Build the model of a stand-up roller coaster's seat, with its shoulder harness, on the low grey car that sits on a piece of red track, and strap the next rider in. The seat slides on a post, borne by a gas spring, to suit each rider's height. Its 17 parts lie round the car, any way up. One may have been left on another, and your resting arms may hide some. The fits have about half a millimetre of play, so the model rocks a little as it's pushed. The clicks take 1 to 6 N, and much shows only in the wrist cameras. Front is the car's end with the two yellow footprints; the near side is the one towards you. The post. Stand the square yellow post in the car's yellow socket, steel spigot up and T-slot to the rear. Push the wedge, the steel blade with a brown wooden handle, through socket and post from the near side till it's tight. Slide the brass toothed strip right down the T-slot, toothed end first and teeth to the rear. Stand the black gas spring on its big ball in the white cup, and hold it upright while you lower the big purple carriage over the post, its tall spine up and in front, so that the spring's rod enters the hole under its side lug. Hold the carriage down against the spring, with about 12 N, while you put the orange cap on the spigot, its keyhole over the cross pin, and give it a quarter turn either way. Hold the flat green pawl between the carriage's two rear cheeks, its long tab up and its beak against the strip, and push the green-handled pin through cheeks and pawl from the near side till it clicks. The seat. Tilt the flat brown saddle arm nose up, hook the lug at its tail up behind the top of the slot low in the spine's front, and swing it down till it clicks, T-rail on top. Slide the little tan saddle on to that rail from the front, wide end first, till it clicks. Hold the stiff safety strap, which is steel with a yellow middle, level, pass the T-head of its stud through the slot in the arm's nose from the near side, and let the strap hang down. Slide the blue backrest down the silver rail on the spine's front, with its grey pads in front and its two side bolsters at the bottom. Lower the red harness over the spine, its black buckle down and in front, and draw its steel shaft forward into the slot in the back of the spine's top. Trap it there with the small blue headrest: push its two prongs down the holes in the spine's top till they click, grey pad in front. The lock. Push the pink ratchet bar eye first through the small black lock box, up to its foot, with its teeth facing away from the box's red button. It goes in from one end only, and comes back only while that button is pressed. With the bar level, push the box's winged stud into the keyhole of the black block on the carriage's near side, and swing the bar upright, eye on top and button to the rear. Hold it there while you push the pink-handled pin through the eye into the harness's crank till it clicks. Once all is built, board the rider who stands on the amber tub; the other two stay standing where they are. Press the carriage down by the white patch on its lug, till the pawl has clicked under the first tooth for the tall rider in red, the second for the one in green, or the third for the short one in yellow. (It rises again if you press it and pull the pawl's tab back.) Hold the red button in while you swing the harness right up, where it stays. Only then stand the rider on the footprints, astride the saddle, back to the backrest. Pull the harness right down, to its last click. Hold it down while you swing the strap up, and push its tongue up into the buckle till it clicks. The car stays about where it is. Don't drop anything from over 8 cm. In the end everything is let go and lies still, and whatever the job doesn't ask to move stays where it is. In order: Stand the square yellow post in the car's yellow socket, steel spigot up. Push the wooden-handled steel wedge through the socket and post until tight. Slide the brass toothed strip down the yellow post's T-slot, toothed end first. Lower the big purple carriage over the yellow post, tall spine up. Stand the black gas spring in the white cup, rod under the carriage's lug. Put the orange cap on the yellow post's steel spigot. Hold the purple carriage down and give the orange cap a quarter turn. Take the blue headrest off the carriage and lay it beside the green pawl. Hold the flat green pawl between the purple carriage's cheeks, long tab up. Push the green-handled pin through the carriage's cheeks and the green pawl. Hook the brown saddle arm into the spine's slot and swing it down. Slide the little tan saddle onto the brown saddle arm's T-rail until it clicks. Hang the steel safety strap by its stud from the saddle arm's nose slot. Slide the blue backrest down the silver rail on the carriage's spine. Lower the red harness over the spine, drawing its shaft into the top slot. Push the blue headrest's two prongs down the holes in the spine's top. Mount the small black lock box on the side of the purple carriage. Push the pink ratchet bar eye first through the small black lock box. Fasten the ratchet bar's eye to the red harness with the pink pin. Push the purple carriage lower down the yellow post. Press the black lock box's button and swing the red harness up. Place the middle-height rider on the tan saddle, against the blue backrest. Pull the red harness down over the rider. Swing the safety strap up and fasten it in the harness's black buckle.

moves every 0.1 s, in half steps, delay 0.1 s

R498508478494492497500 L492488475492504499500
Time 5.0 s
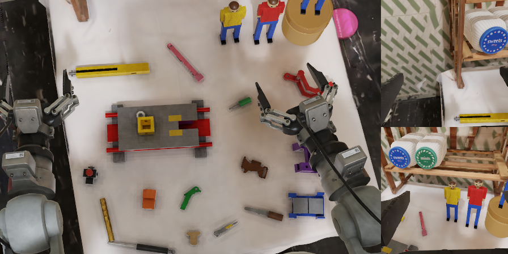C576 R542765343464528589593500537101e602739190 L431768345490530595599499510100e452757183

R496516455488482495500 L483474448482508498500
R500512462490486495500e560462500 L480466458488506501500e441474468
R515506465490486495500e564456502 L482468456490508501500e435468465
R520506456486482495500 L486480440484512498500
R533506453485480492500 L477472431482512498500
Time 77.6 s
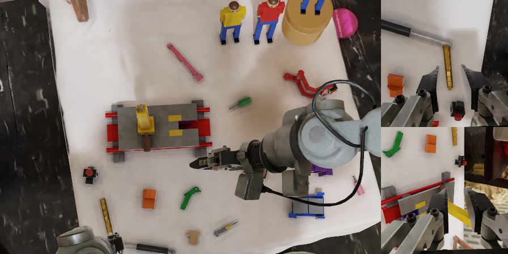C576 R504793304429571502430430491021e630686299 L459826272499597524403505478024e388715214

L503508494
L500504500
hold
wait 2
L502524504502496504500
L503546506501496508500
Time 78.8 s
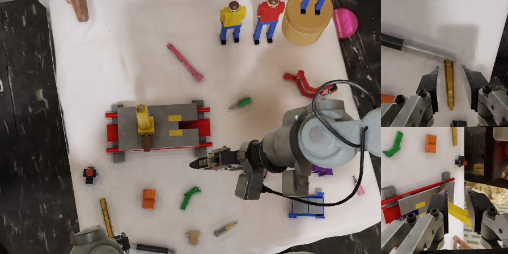C576 R504793304429571502430430491021e630686299 L459837273495597523403501475024e392723217

L500504502502500500477
L502502500500500500486
hold
hold
hold
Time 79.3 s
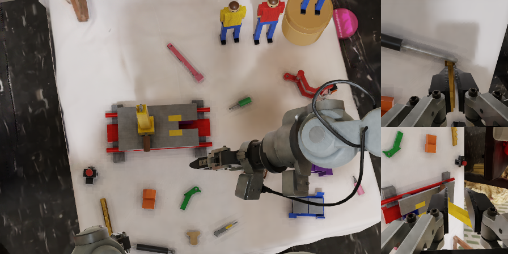C576 R504793304429571502430430491021e630686299 L459837273494597524403500475005e392723217

L500480500
L500458500
L502444504
L505444509
L503466506
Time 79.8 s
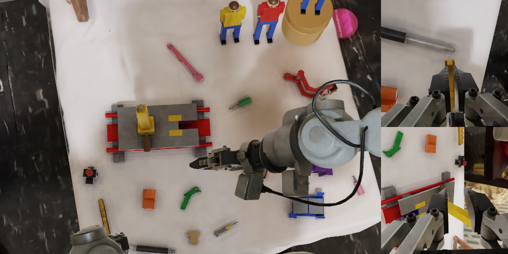C576 R504793304429571502430430491021e630686299 L459829272493597523403500475006e391721217

L503484506
L500496504
L502496504
L502496502
L500496502
L500496502
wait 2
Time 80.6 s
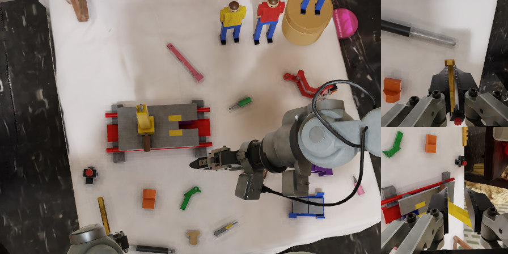C576 R504793304429571502430430491021e630686299 L459828273494597524403500475005e390719217

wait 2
L505484507495492491496
L509468515487486485496
L507450533486484479496
L506444539486480477496
L502444542486478477496
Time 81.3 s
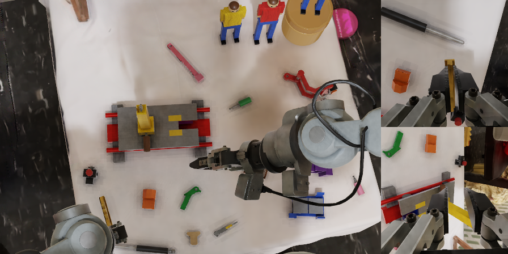C576 R504793304429571502430430491021e630686299 L462820275507599512408510463006e388715218

L504446543484480476496
L497448546484478476496
L495450548484478476496
L491452545484478478496
L491452545484478478496
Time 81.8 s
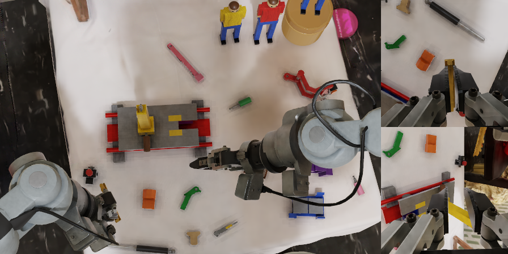C576 R504793304429571502430430491021e630686299 L465806283529596498420523445006e386710220

L493452546484478476496
L493454546482478476496
L493456546482478476496
L497456548482478476496
L497456548482478476496
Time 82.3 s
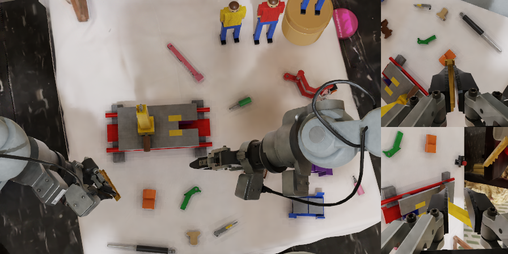C576 R504793304429571502430430491021e630686299 L466793292551585490438529427006e385708224

L497456548482478476496
L497458548482478476496e499490526
L497460548482478476496e501488530
L497462548480478478496
L499464546480478478496
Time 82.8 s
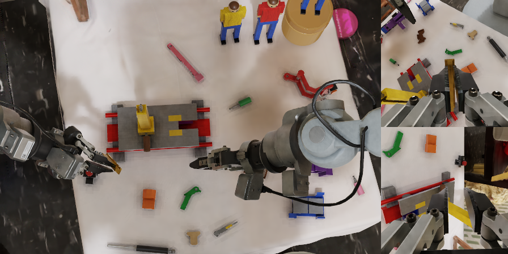C576 R504793304429571502430430491021e630686299 L467781303571569488459527413006e386707230

L501464550480478476496
L501464550480478476496
L503468555480478476496e507494531
L505468555480478476496e505492533
L503476555480478476496
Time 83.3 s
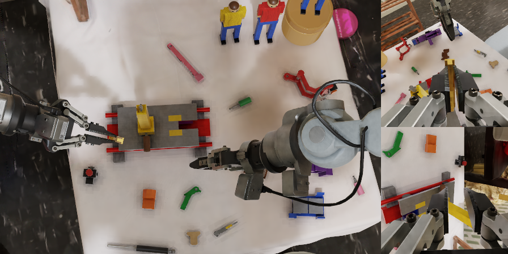C576 R504793304429571502430430491021e630686299 L469770315587549493482518403006e388709236

L505482551482480478496
L503494534487486487496
L505500529489488489496
L509498531489488487496e508498521
L511502529489488487496e508496525
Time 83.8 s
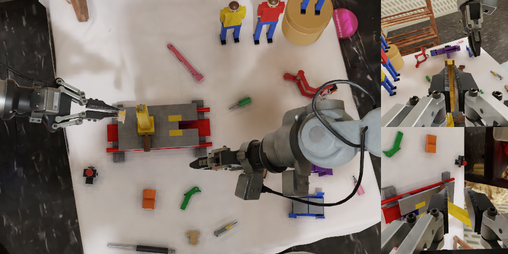C576 R504793304429571502430430491021e630686299 L471766325594535499497508400006e391711241

L506506523491492491496
L501504514494496495496
L503504512494496495496
L505506513495494493496
L507508513495494493496
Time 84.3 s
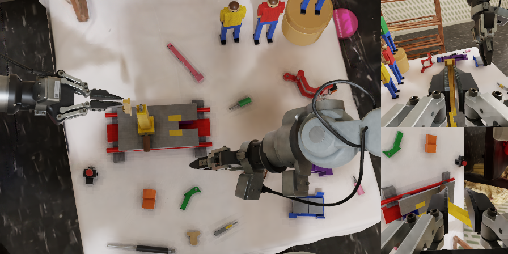C576 R504793304429571502430430491021e630686299 L473766329596529502502503400006e392711245

L505510513495494493496e505498513
L504506517495494493496e505494515
L503510510494496497496
L501504506
hold
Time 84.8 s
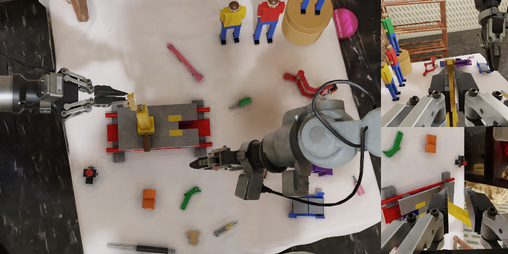C576 R504793304429571502430430491021e630686299 L474768331597525505505500400006e393712247

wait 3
L500504504
L502504504
L504504502
L502504500
L500506500
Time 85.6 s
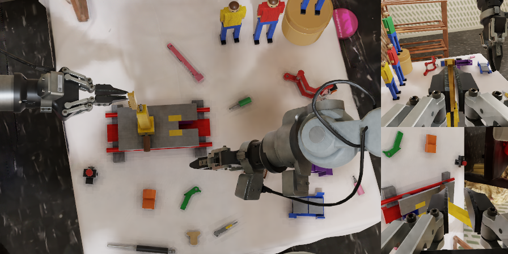C576 R504793304429571502430430491021e630686299 L474768332597525505506499400006e394712248

L500508498e499490510
L502508498e499488512
L500508498
L498506500
L500506500
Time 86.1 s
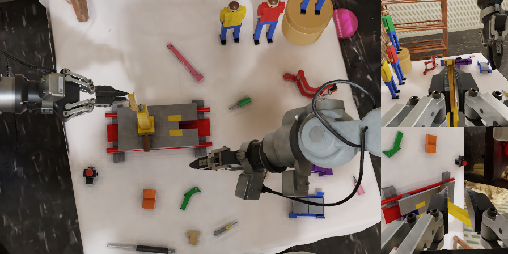C576 R504793304429571502430430491021e630686299 L474770332597525505506499400006e394711249

L500504500
hold
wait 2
L500516498
L500532498
L498542500
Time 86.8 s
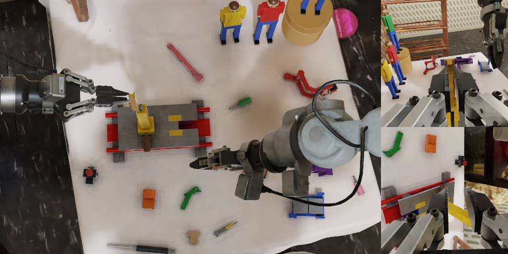C576 R504793304429571502430430491021e630686299 L474772332597525505506499400006e395712250

L498542500
L498540500
L498540500
L498540500
L498540500
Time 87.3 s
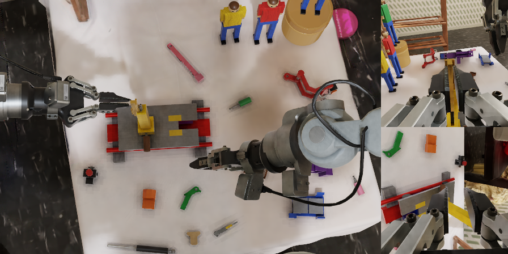C576 R504793304429571502430430491021e630686299 L474782332597525505505500400006e399717252

L498538500
L498536500
L498526500
L498520500
L498518500
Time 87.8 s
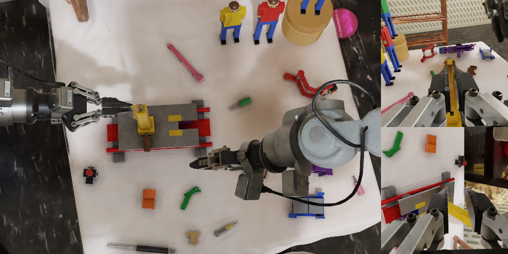C576 R504793304429571502430430491021e630686299 L474789332597525505505499400006e403721255

L498518500
L498518500
L498514500
L498514500
L498514498
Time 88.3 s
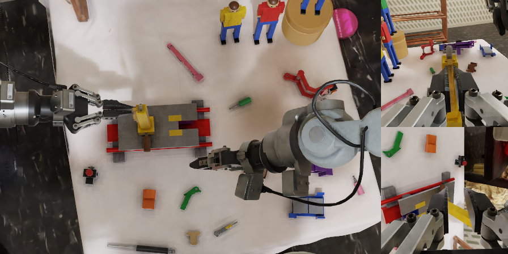C576 R504793304429571502430430491021e630686299 L474793332597525505505499400006e405722256

L498508498
L498506500
L498506500
L498506498
L498506498
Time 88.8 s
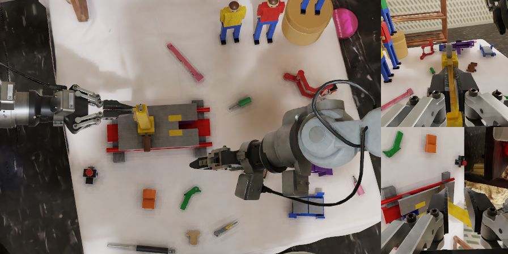C576 R504793304429571502430430491021e630686299 L474793332597524505505500400006e406723256

L498506498
L498506498
L498506498
L498506498
L498506498
L498506498
L498506498
L498506498
L498504500
L498502502
L498502502500500500514
L498502502500500500507
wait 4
L484484498
L468472497
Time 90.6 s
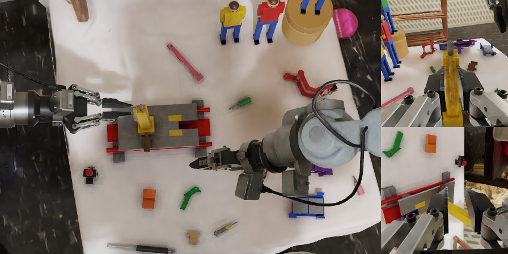C576 R504793304429571502430430491021e630686299 L473793331597524504505499400012e405723256

L458464500
L462464502
L480476502
L494490503
L502496502
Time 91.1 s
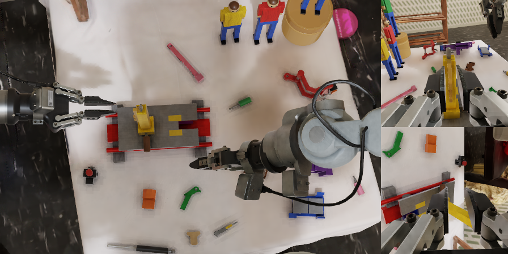C576 R504793304429571502430430491021e630687299 L466787331597525505506499400012e402720254

hold
hold
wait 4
R507526493492510501500
R512552485484520502500
R529572489480526500500
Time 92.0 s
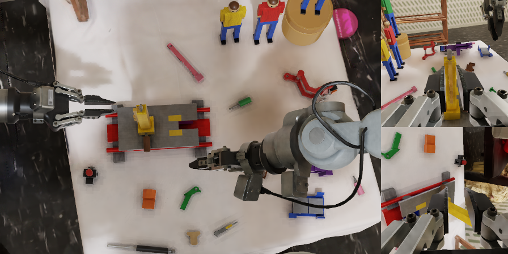C576 R504796303428570503430428496021e630688299 L466787332597525505505499400012e402719255

R540572500480526500500
R535554508484520500500
R544540524484522500500
R553530537482524502500
R550526539486520501500e523504472
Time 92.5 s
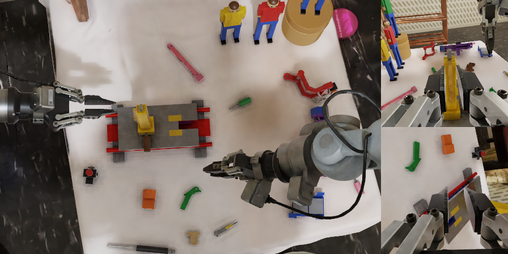C576 R513809305428569506434429525021e632692296 L466787332597525505505499400012e402719255

R548514543488522501500e523502470
R550504547484526502500
R548504545486520501500
R547498549486520501500
R549492553484524502500
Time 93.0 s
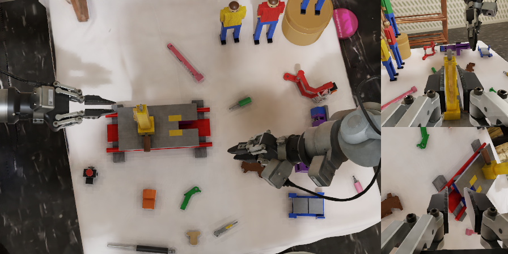C576 R524810314428569509442433547021e637691290 L466787332597525505505499400012e402719255

R547492551488522501500
R548490547488520501500
R549482551484524502500
R545486551486522501500
R545482549488520501500
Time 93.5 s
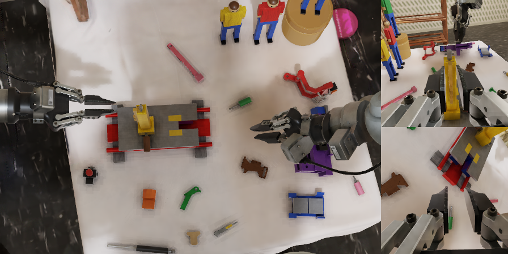C576 R536808326430570514454441566021e641688285 L466787332597525505505499400012e402719255

R550478547484522502500e517492472
R548480547488520501500e517494474
R546480543488522503500
R550474539482524502500
R548478539486520501500
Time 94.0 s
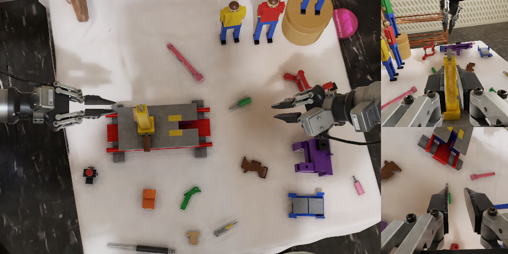C576 R547803335431571516469452582021e644685279 L466787332597525505505499400012e402719255

R546470541488520503500
R553468535484524502500
R553472535488522501500
R556464524486524501500
R569454515480528502500
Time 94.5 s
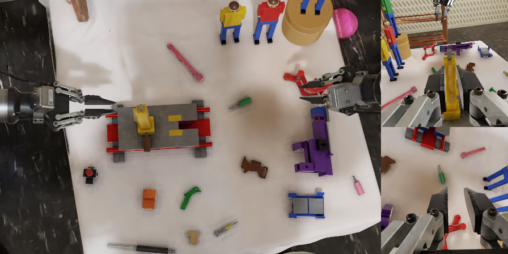C576 R559795342433572519487464592021e648681272 L466787332597525505505499400012e402719255

R565452490480530502500
R549460469482528502500
R528474461486518503500
R515482453488518503500
R508484440484524502500
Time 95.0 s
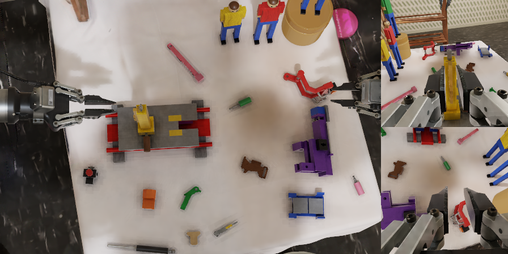C576 R571787336436574522509479597021e652675257 L466787332597525505505499400012e402719255

R506490442486520503500
R498496441486516503500
R500500444486518503500
R499502446486516503500e501472474
R498502456488512501500e500474484
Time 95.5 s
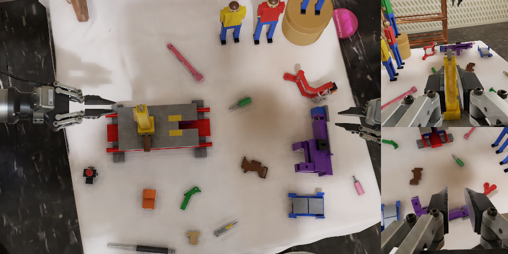C576 R572786322439575523526492596021e654671247 L466787332597525505505499400012e402719255

R498502476494506499500
R500500482496506502500
R500500482496508502500
R500502478494508499500
R500504480494506499500
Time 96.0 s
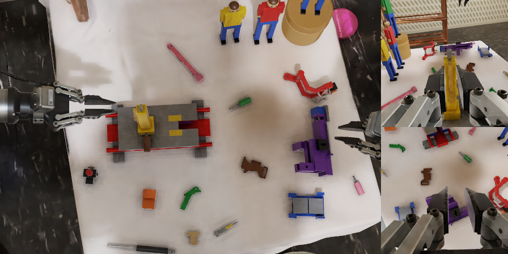C576 R571786317440576523532496595021e654667244 L466787332597525505505499400012e402719255

R500502482496506502500
R502504482496506500500
R502504480496506500500
R499502486
R501502492
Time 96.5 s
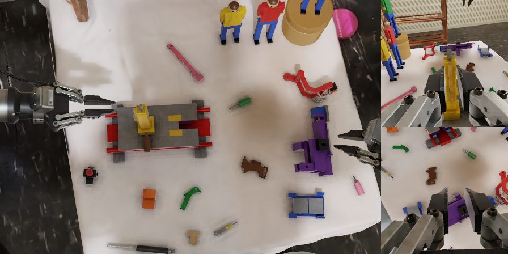C576 R571786313440577524536499593021e654666242 L466787332597525505505499400012e402719254

hold
hold
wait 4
R509488513504490498512 L510502477495492493505
R518476526512480497512 L518504456487482489505
R511470551521476494522 L540516444481480484508
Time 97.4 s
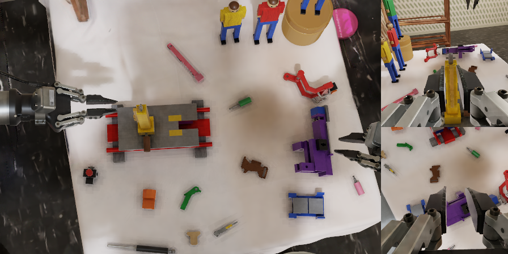C576 R572784314439577522529496596031e654666242 L468787329597521511512496401016e400720250

R498472556521476494516 L559520452482480482506
R489478545514480497510 L555514467487486485500
R480486540514480497516 L553518473487484487506
R468492543519476496514 L558520486483478486505
R468490537516480498510 L555518477485486486500
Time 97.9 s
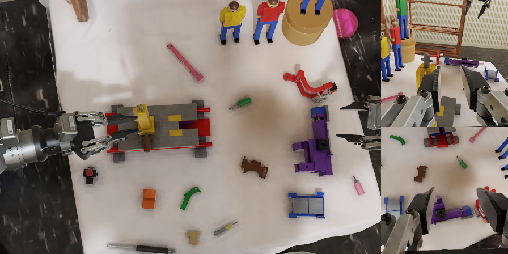C576 R570781323439576521512483598054e654669246 L479790324596512525527482405023e397723239

R467494533514480497517 L556520479485486486506e513534465
R462498534516474498515 L559524492481480488505e516536463
R461496530514478499510 L556518485483486488500
R465498529514480497515 L558516488483488490506
R457502530516474498513 L560522498477482492506
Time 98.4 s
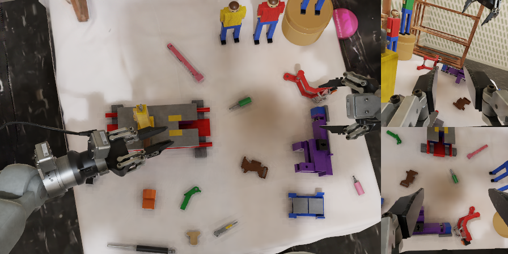C576 R561781330437576518491470595077e653675257 L493796321592507538538464415031e400730232

R459498528514478499509 L555518489481488492500
R463500527514480499516 L560518484481490490506
R457502526516476498514 L559524496477484492505
R460500522514480499510 L555518489481488492500
R459498524514480499500 L559518488479490492506
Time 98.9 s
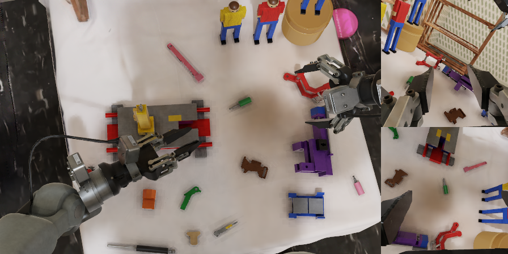C576 R550782336435574514472459587100e650679267 L508801320587508548544447428039e403735229

R455504524516474498500 L561526496475486493505
R456500522514478499500 L557518492479490494500
R458500520514480501500 L558518488476492496500
R454502522516476502500 L559528496472492497500e525524492
R456500518514478501500e483528530 L557518492478496496500e525522494
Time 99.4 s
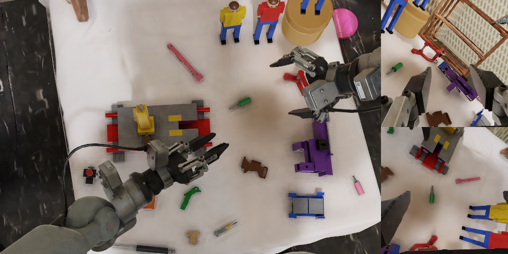C576 R540784339433573510455449574100e646684277 L522808320583517554549431447043e408740228

R458500516512478503500e481530530 L555516495476494496500
R453504511509474507500 L554526499470490499500
R459504510508478505500 L555516495478494498500
R461500512508478505500 L557514492478496498500
R453498505509472507500 L555530493470494499500
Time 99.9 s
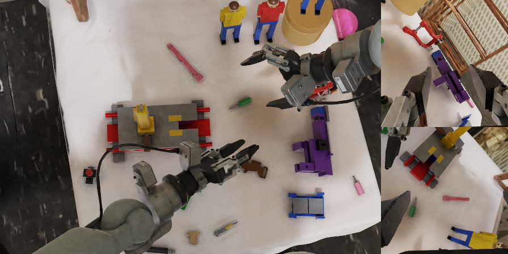C576 R529785341429570501444442559100e640690286 L534813319580528554551421466043e415745230

R457496506510478505500 L553518493476498498500
R472490501508484505500 L555520493478502500500
R475484491508482505500 L555530495472502503500
R479486492506484503500 L548522499478502502500
R488490499504492502500 L540518498482502502500
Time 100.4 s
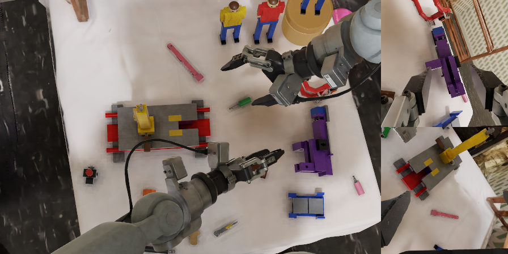C576 R521783339426567492438436545100e636692291 L550818316581539545550415485043e423749234

R497496506 L532528497480502504500
R500498504 L535522495482502502500
R500498504 L526518499486500503500
R500496502 L510514501490500501500
R500496502 L508512501492500501500
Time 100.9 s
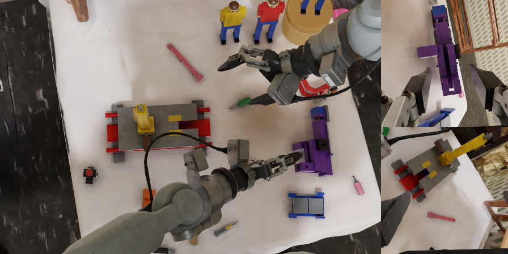C576 R521783339426567492437436544100e635692292 L558823314581546537551414497043e429752237

L508514501492500501500
L512512497494500501500
L508512499494500501500
L506514499494500501500
L506512501494500503500
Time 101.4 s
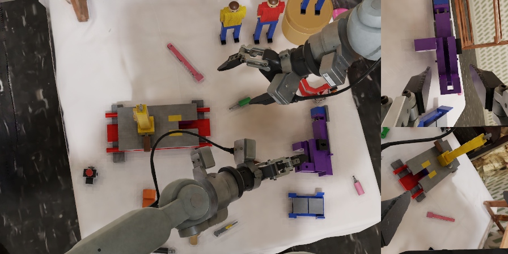C576 R520783340426567492437436544100e635692292 L561825313581548534551414501043e431752239

L506512501492500503500
L504506502
L498506504
L496506504
L496504504
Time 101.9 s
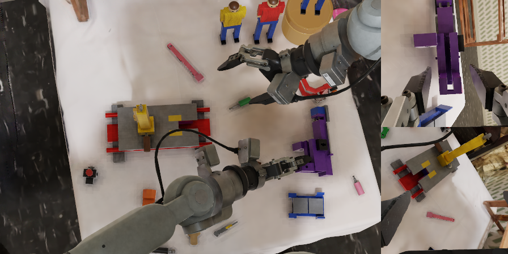C576 R520782340426567492437436544100e635692292 L562826313580550532552415504043e434753240

L496504502
L496504502
L496504502
L496502502
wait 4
L518510506
L535522512502502498500
L539522512
L525524511
